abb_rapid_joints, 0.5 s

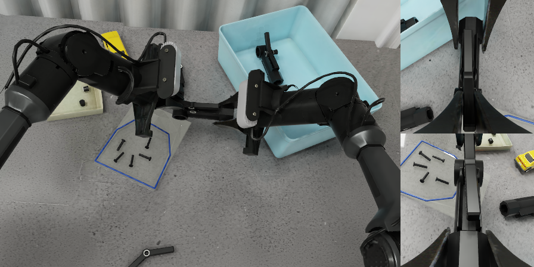R joints 1 100 -76 56 61 -112, 391 -122 121, 28 71 -64, 95 -11 29, 30. L joints -27 110 -108 -38 64 84, 389 -23 162, 18 -67 -72, -95 5 -29, 8. Camera 0 -3 714, 50 -10 -86, -2 -99 11
T_ROB_R: MoveAbsJ [0.9,100.1,-76.4,56.0,60.6,-112.0], vmax, fine, tool0;
T_ROB_R: g_MoveTo 30.0;
T_ROB_L: MoveAbsJ [-27.2,110.1,-107.7,-38.1,64.1,83.8], vmax, fine, tool0;
T_ROB_L: g_MoveTo 8.3;

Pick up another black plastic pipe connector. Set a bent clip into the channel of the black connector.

T_ROB_R: g_MoveTo 0.0;
T_ROB_L: MoveAbsJ [-27.3,110.5,-106.1,-39.0,62.1,85.1], vmax, fine, tool0;
T_ROB_L: g_MoveTo 0.0;
